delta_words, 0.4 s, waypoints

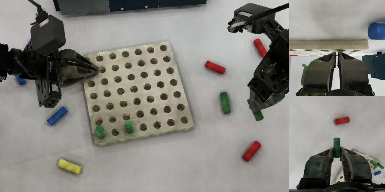R 190 624 275, -27 94 -21, -71 -34 -62, 12. L -100 675 363, 82 55 17, -20 0 98, 2. Camera 702, 0 91 42, 100 0 0

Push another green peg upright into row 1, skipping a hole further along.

R left 48 up 9 near 10 tipaway 9 ccw 12 tipleft 13 close 12 L down 12 near 8 tipnear 2 tipleft 2 open 1
